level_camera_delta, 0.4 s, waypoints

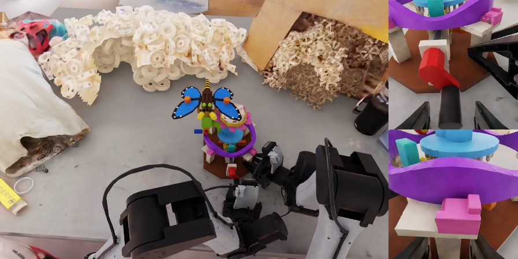R 177 718 448, -72 23 65, 67 0 74, 36. L 129 717 349, 2 29 96, 100 3 -3, 39. Camera 752, 0 78 62, 100 0 0

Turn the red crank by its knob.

R500500500500500500486 L500499500501500499486
